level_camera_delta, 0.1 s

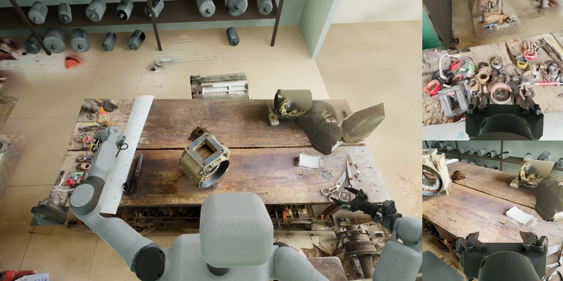R 560 1089 409, -41 60 68, 85 -1 53, 89. L -660 1179 689, -60 79 13, 21 0 98, 45. Camera 1285, -2 84 55, 100 3 0

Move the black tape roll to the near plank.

L499497501501500500455
